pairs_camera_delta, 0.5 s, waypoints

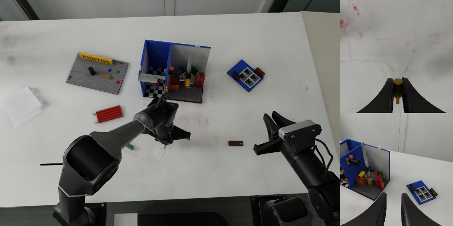R 257 13 694, -29 -70 65, 95 -29 11, 16. L -13 93 945, 3 45 89, 98 15 -11, 9. Camera 957, 1 -35 -94

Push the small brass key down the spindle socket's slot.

R: position x=+0 y=+0 z=+0 grip=+1 | L: position x=+103 y=-71 z=-10 rotation rx=+24.9 ry=+25.5 rz=-4.6 grip=-9
